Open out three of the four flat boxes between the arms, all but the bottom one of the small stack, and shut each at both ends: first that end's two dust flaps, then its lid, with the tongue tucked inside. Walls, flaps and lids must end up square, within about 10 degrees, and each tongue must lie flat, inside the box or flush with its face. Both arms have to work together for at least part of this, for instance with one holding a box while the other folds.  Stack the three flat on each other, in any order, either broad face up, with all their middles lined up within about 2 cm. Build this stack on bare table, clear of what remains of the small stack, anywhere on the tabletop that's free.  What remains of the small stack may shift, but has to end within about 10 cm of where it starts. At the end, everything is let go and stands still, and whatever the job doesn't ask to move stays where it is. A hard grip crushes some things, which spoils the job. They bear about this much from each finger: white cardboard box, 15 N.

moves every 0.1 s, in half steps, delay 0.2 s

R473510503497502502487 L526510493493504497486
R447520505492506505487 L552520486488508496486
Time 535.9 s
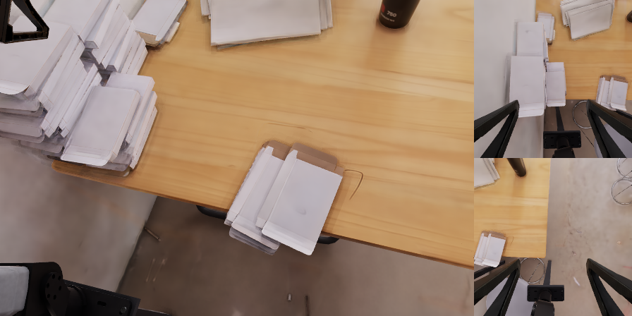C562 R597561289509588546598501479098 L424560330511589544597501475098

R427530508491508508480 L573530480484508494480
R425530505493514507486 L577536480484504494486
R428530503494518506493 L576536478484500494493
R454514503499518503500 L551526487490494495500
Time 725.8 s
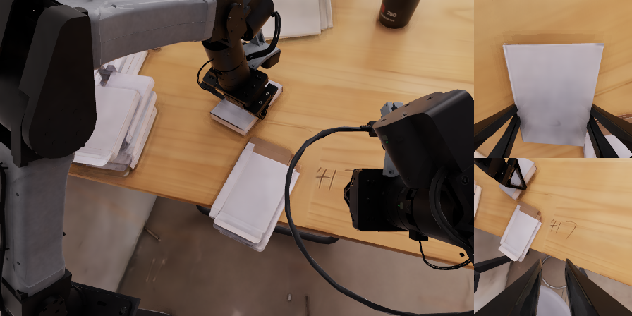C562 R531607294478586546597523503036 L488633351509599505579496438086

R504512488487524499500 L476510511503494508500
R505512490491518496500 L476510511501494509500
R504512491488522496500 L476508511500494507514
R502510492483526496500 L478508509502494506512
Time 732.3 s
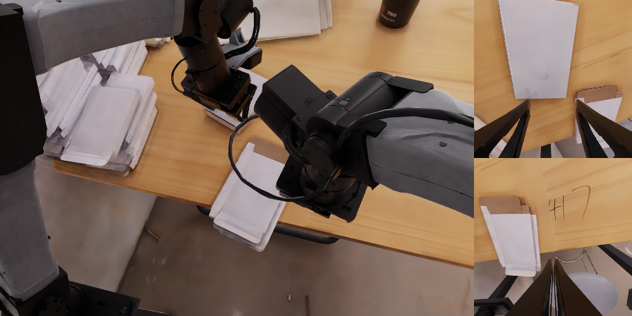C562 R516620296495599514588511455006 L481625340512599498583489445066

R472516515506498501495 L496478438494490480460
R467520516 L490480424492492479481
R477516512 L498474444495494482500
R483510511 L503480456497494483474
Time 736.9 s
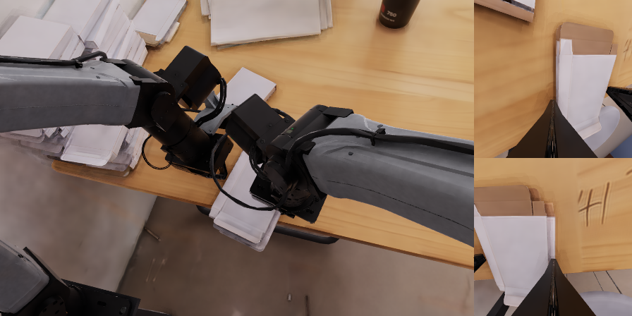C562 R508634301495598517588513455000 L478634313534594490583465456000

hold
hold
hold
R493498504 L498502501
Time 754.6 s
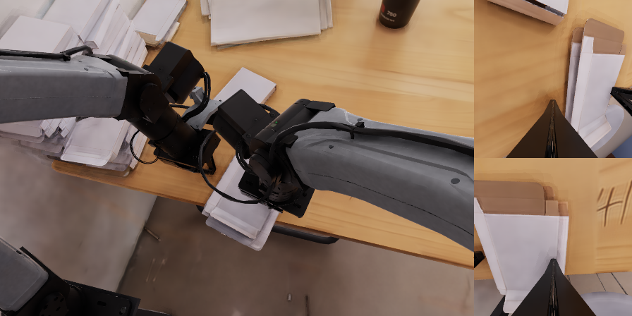C562 R503633303493598517589514456000 L473635316534594490583466456000

R503504498
R503504498
R502504499
R502504499
R502504499
R502504499
R502504499
R502504499
R502504499
hold
R502496499 L500492500
R502490499 L500486500
R503480498 L506476501
R504472495 L514468503
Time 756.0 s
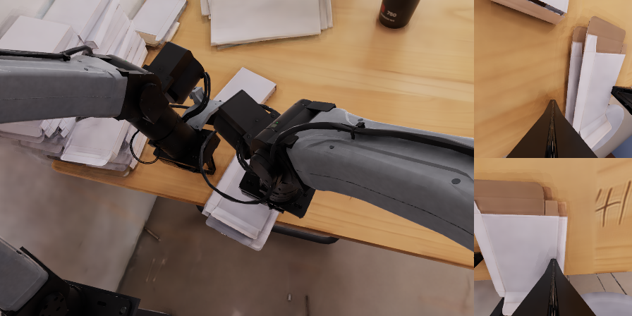C562 R504634303494598517589513456000 L473634316533594490583466456000

R497470499503502505500 L522472505
R489466502506502510500 L529476508505500497500
R488462503507504512500 L530484502
R484458505510504515500 L527486502503502498500
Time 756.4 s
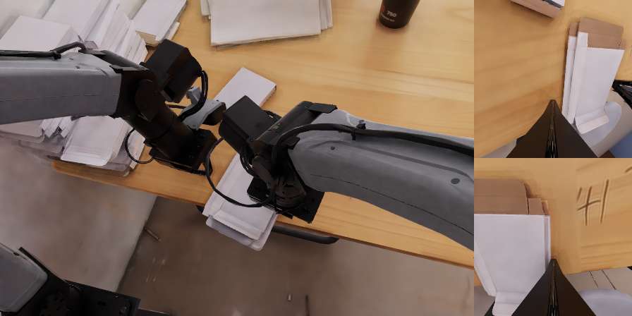C562 R508635300501599514589505455000 L472632315533594489583466456000

R480456510510504515500 L522488505
R474456514509504518500 L519488507
R471454518509502518500 L517488508
R470456517509502518500 L517490508
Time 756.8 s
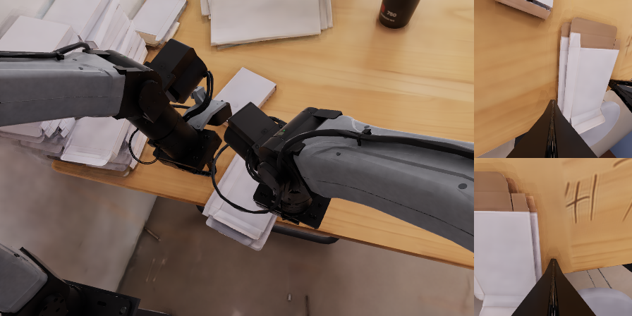C562 R511636298503599513589503454000 L474632314533594488583466456000

R469456518511502517500 L517490508
R469460515508502516500 L517490508
R474470512506502513500 L511494507
R478480509504500510500 L505498504
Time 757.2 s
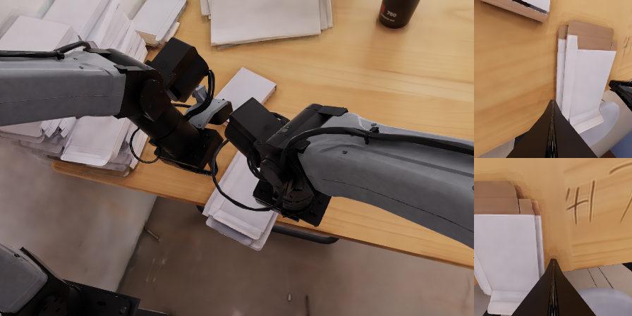C562 R510633299500599515588507454000 L475631314533594489583465455000

R483486506503500508500
R487490506
R493494504
R497496502
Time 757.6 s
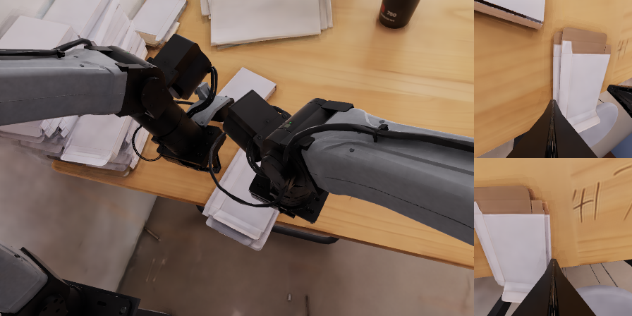C562 R508631300496599516588511453000 L476630315534594490582465455000

hold
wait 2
R504506500 L506508498
R506510498 L510512496
R508512495 L512514497
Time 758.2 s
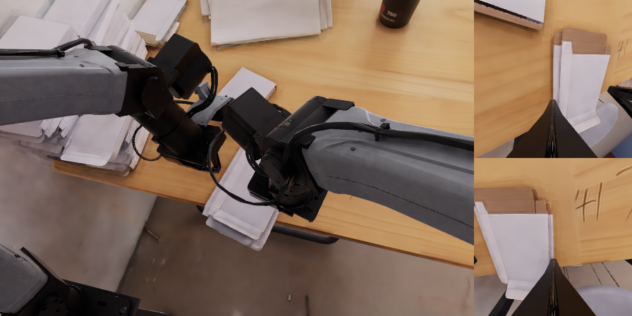C562 R507630301495598517587513453000 L476630315534594490582466455000

R512520490 L506520498
R513526487497498495500 L502524499
R515532486496498493500 L499526498
R517538482493498493500 L496530493
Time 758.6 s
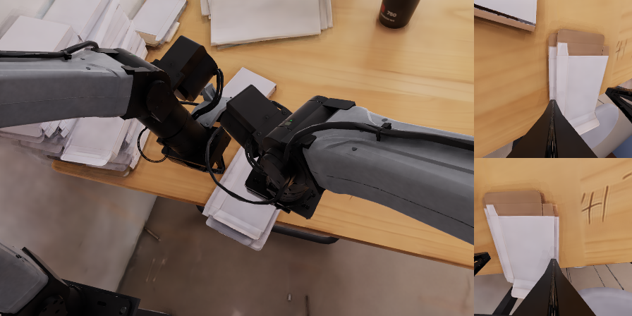C562 R505630302492598519587516453000 L478631315534594490582465454000

R519536481492498491500 L494528490
R520536480492500491500 L490526488495500503500
R520536480492500491500 L489524486495500503500
R520536480492498491500 L489524486493500504500
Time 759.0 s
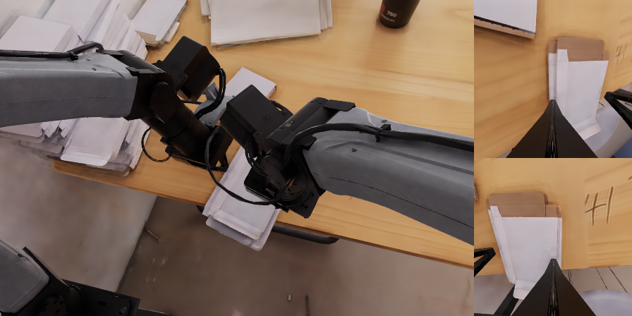C562 R505630303491597520587517454000 L479632316535593492582465454000

R520534480492498491500 L488524484493500504500
R520534480491498489500 L488524484493500504500
R515528483492498491500 L489520486
R512522490494500494500 L493512493
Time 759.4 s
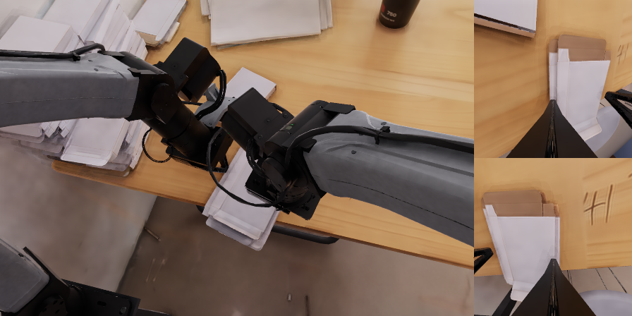C562 R506631302492598520587516453000 L479633315535593491582465454000

R512522490496500493500 L498504497
R507518493497500495500
R503512498
R503504501
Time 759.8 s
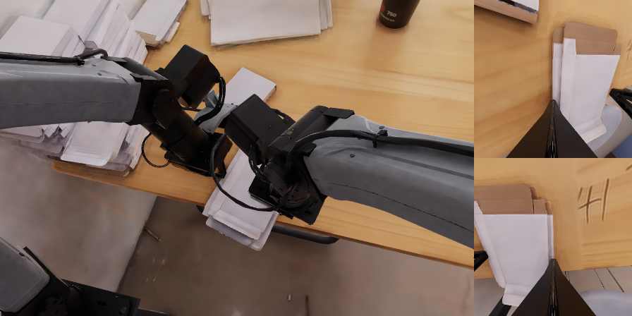C562 R507634300494598517587513453000 L478634314533594490582466455000

hold
hold
hold
hold
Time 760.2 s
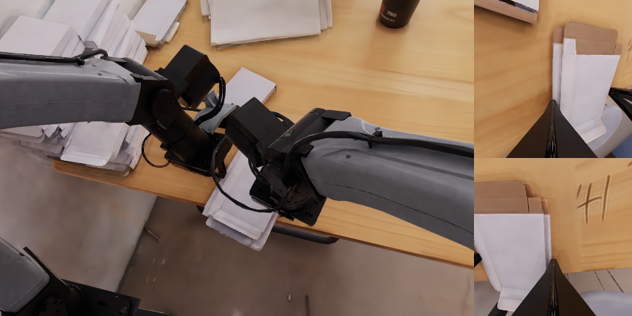C562 R507634300495598517587513453000 L478634314533594490582466455000

hold
L503500498
R498496501 L507498496
R497496502 L510498494
R495496503 L514498491
R490496506 L514498491
R485496510 L513498494
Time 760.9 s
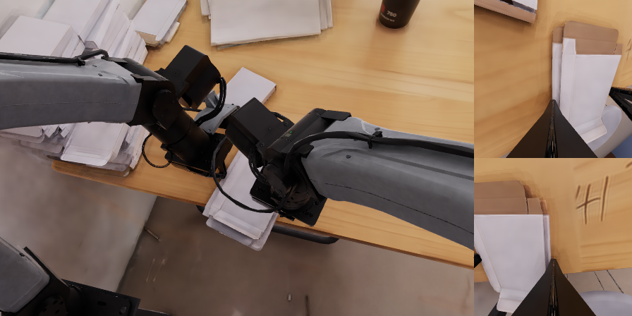C562 R508634300495598517587512453000 L479634314533594489582466455000

R478496514 L510498496
R472490520 L508500497
R470490519 L506498498
R469490518 L506498498
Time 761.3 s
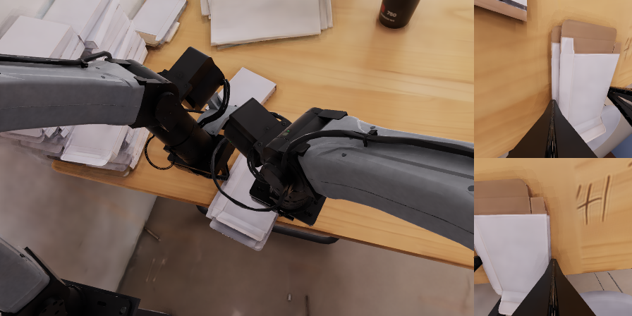C562 R507635301496599516587511453000 L479634313534594489582465455000

R472488515 L506500498
R469486515 L506500498
R469482515503500505500 L506498498
R467478516504500507500 L506498498
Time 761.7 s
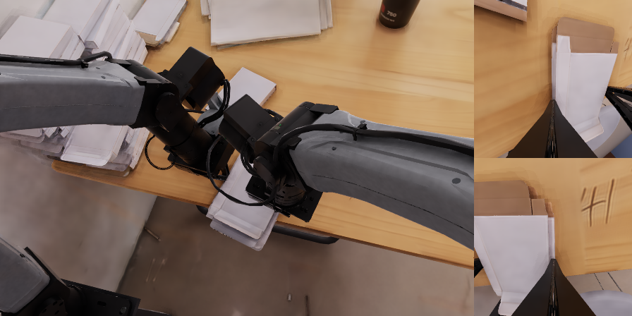C562 R507635302498599515588509453000 L479634313533594489583465455000

R467474516505500508500 L504498500
R467472516505500508500 L504498500
R467470516505500508500 L506498498
R467470516506500510500 L506498498
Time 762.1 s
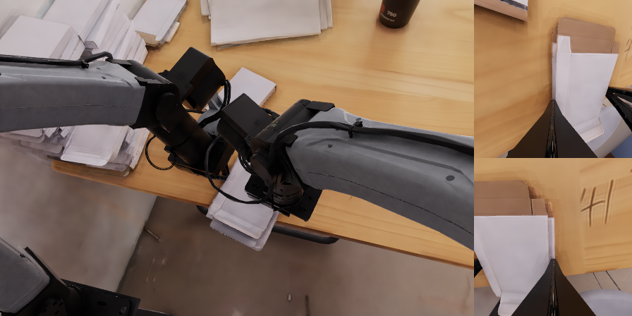C562 R507634302500599514588507453000 L479635313533594490583466456000

R467472516506500510500 L504498500
R467472516506500510500 L504498500
R467472516506500510500 L504498500
R467474516506500510500 L504498500
R467474516506500510500 L504498500
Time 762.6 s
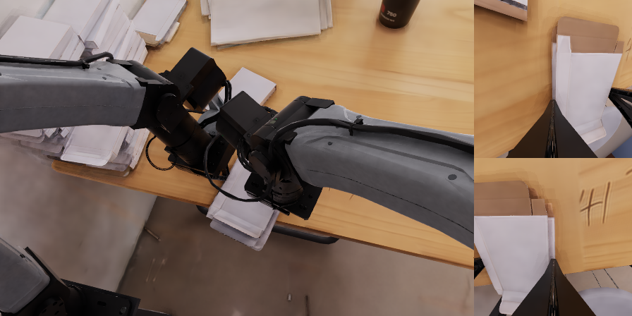C562 R507634302500599514588507453000 L479635313533594490583467455000

R467474516506500510500 L504498500
R469478515506500510500 L504498500
R470482512505500511500 L506496498
R474488507504500510500 L508496497
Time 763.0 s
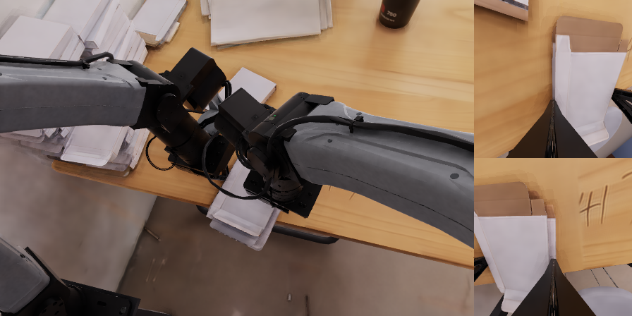C562 R507632303500599515588507453000 L479635313532594491583467455000

R477492505503500508500 L510494494497502495500
R481494503501500509500 L513492494497502492500
R481494503501498509500 L513492494497502492500
R482494502500498507500 L512492493496502493500
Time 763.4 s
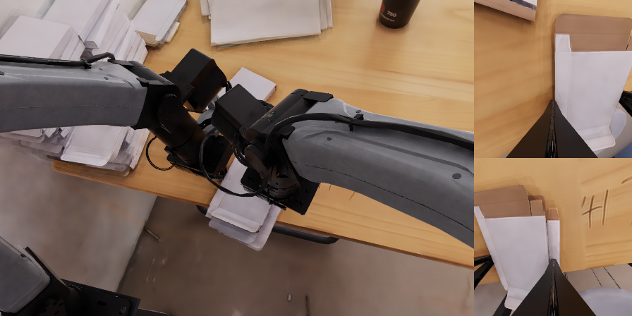C562 R506631304500599516588508452000 L478635314530595492584470455000

R482494502500498507500 L512492493496502493500
R481494503501498509500 L513492494497502492500
R482494502501498509500 L513490494497502492500
R482494502500498507500 L512492493497502492500
R482494502500498507500 L513492494497502492500
R482494502501498509500 L512492493496502493500
R482494502501498509500 L512492493496502493500
R487502501500498507500 L508492495497502492500
R490510504500498507500 L503494498497502492500
R499514498500498507500 L497494499497502492500
R507518493500498507500 L490492504496502493500
R518516484 L493482500495504492500
R530508476 L496472498495504492500
R542494469 L510464494497504492500
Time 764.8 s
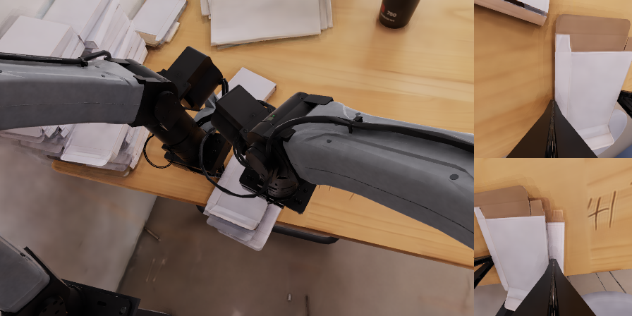C562 R505633305498598519587511453000 L477635315530595492585470456000

R553480469 L522460493502502492500
R559476470 L537466491506500494500
R560478471 L545472486507498496500
R555488475 L538480493507496496500
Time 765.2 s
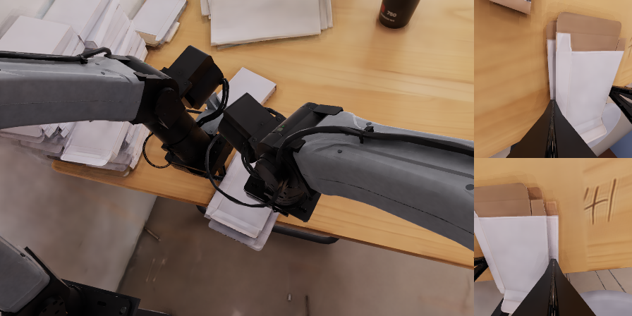C562 R507632301495598518587513453000 L479634312531594487583466455000

R547492480 L529488498506496494500
R537494484 L519492504506496494500
R529494486 L512496504502498496500
R526496488 L513496499
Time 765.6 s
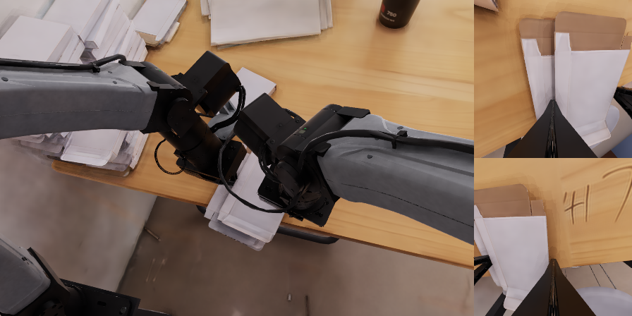C562 R511631299496598517587512453000 L484634310531594489583467454000

R526494488 L518496495
R526496488 L527492490
R524494489 L535492487
R516494492 L538494485
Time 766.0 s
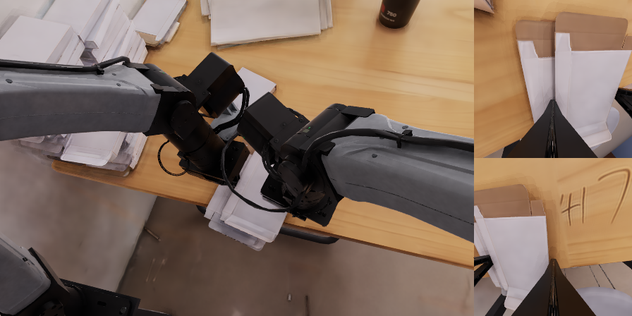C562 R513631299496598517587512453000 L485634309531595489583468455000

R508496495 L540494484
R503496498 L534488486498500494500
L527482487497500492500
R492498503 L515474493497502492500
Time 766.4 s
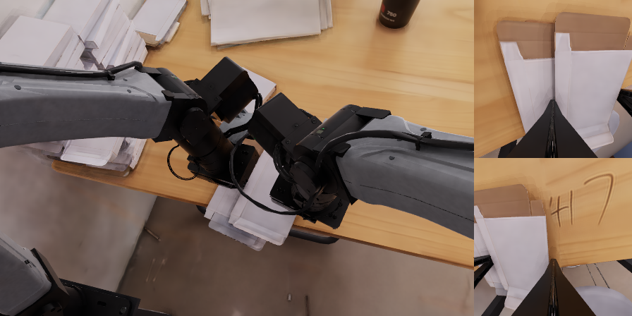C562 R516631298497599516588511453000 L488634308529595492584470455000

R488498503 L503466501496502490500
R486498504 L494466509496502490500
R485498507 L491468515500502488500
R485498510 L487468525504502488500
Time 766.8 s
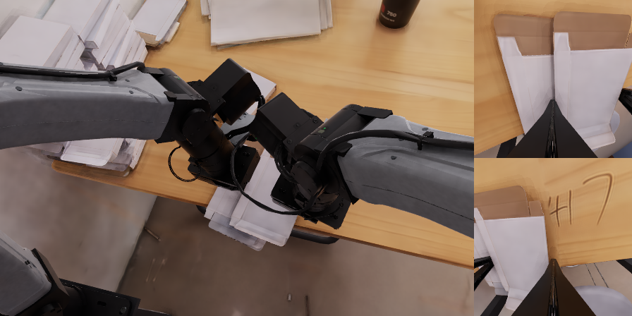C562 R515631298497599516588511453000 L487634307528595490585470456000

R485498510 L484468524505502490500
R486500509 L480470525507502493500
R488502507 L479470523508500495500
R490504506 L478472526508500495500
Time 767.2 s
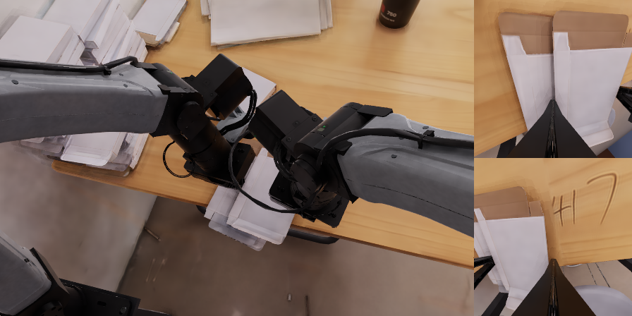C562 R514630298495598517587513453000 L486633308531594486583467456000

R490506506 L476472525508500495500
R493508504 L477474524510500496500
R497512502498502494500 L480474520510498496500
R499514503498502494500 L481476519509498499500
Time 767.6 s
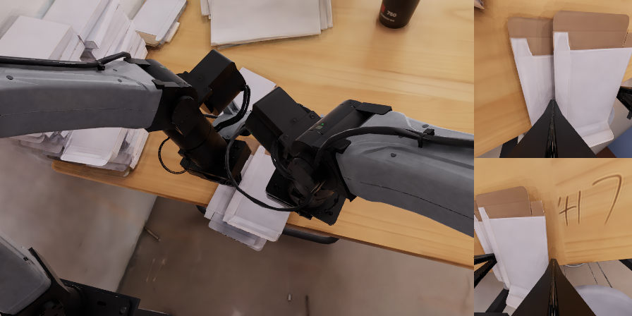C562 R513629299493598518588514454000 L485633309532594486582465456000

R499514503498502494500 L482478516509498499500
R499514503498502494500 L483478518509498499500
R501514502498502494500 L483478518509498499500
R504514500498502494500 L487482513509498499500
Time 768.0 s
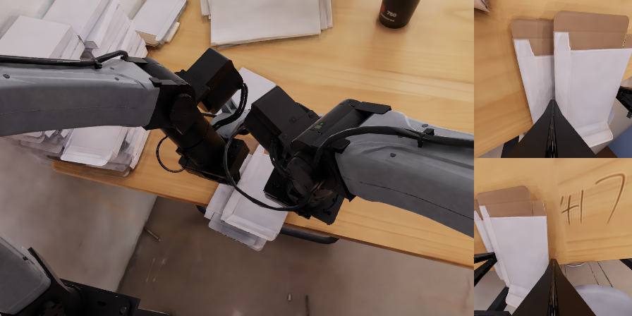C562 R512629299492598518588515454000 L484632309532593486582465455000

R506510498498502494500 L489490509506498501500
R507506500 L489500505
R507502500 L490508504
R508502497 L490508504
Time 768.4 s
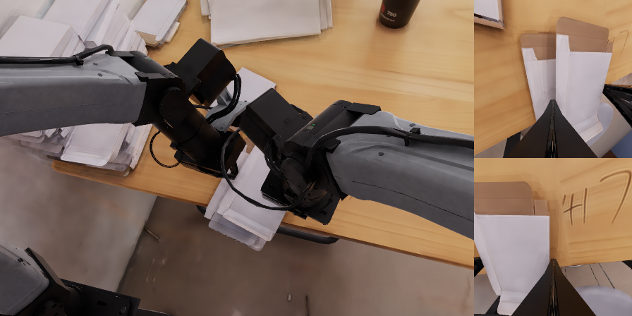C562 R511630300494598517588514454000 L484629311535593489581464454000

R508502497 L492508503
R507502496 L492506503
R505502497 L493506500
R503502498 L494506499
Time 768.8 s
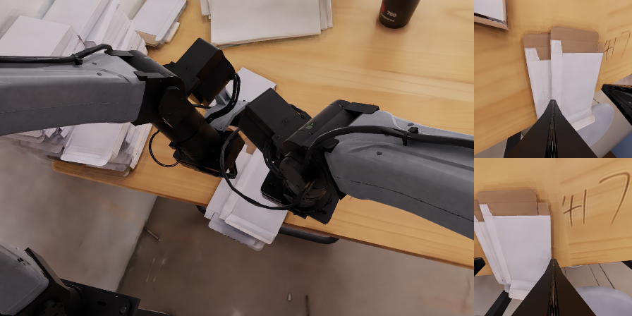C562 R512630300495598517588513453000 L483629311534593490582465454000

R503502498 L496504498
L498504497
L499504498
L499504498
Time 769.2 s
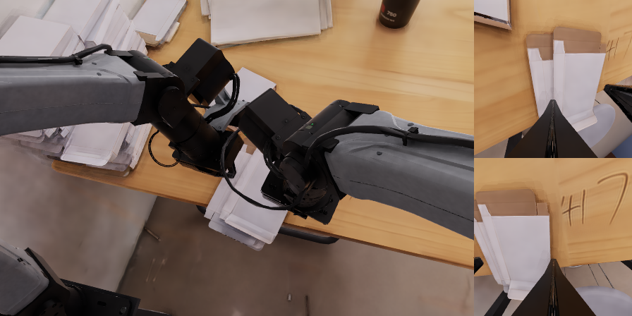C562 R512630300495598517588513453000 L483629312533594490582466454000

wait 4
R505506497 L499508503
R508510495 L499514506
R509512492 L499516506
R507514493 L500520504
R503516498 L502520503
R504516500 L504522502
R503520498 L504524502
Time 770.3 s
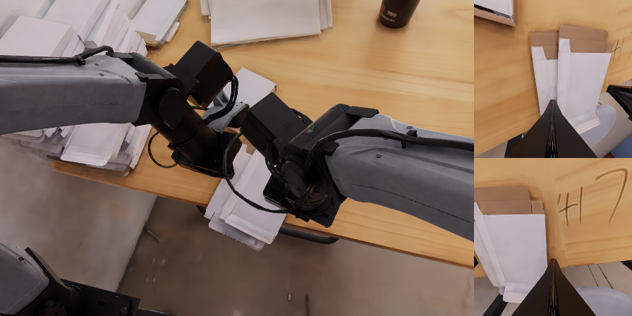C562 R512631299496599517588512453000 L482631312533594490583466456000

R505518497 L504520502
R505516497 L503512501
R505514497 L504508502
R505512497 L507506503
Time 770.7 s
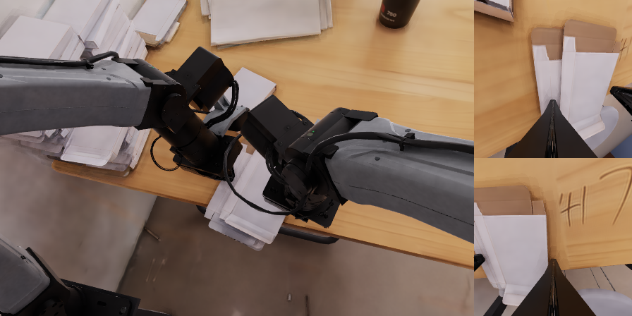C562 R512632299495598517588513453000 L482633312533594489583466456000

R503512498 L507506503
R505510497 L506506501
R502506499 L503504501
hold
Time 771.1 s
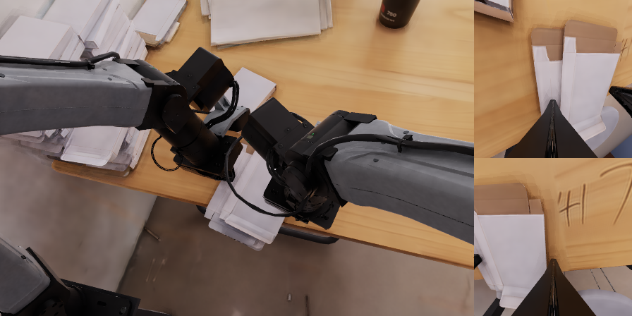C562 R513633299495598517588512453000 L482634312533594490583466456000

hold
hold
R492500503
R484500508
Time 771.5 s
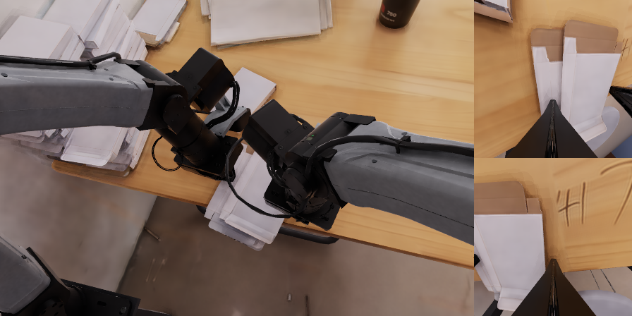C562 R513634299495598517588512453000 L482634312533594490583466455000

R478498514
R468490520
R463488521
R464488518
R466488517
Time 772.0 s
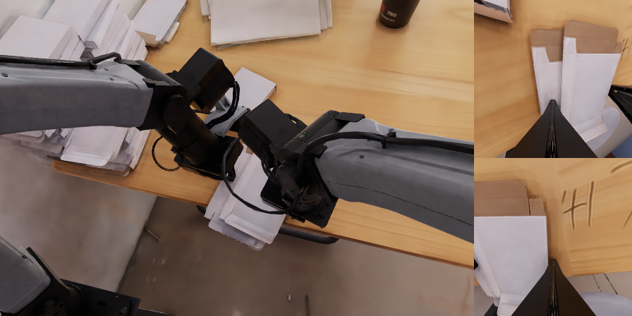C562 R511636300496599516588511453000 L482634312533594490583466455000

R466488517
R466488517
R466486517504500507500
R463486516505500508500
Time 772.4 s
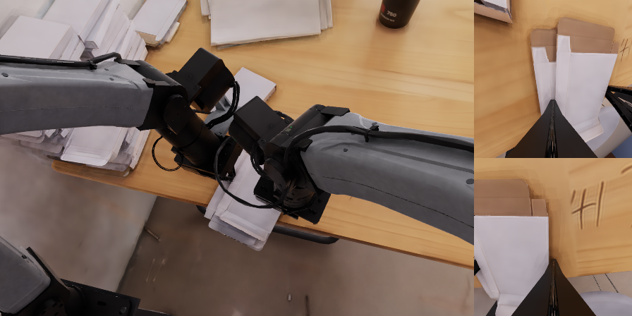C562 R510636301498599515588508453000 L482634312533594490583466455000

R463480516505500508500
R463476516505498508500
R463472516505500508500
R463468516506500510500
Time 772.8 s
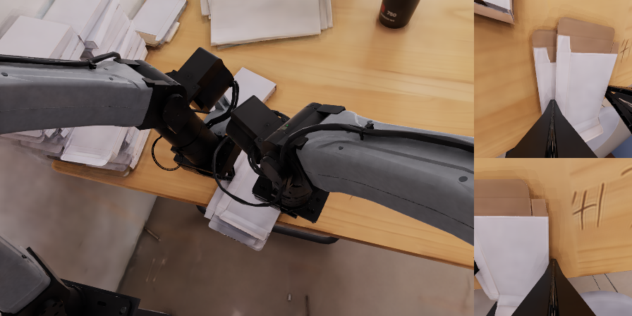C562 R509636301500599514588507453000 L482634313533594490583466455000

R463466516506500510500
R463464516507500512500
R461464517507498512500
R463464516507500512500
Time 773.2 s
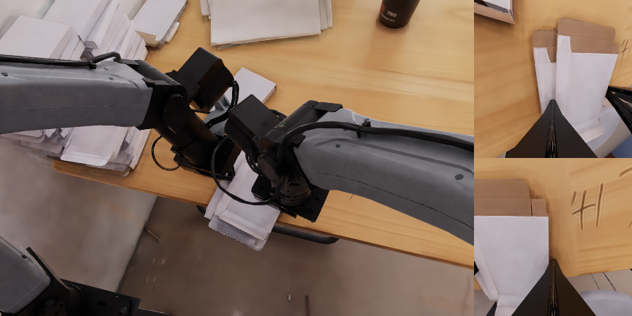C562 R509635301501599514588506453000 L482634313533594490583466455000

R463464516507500512500
R463466516507500512500
R463466516507500512500
R461466517507498512500
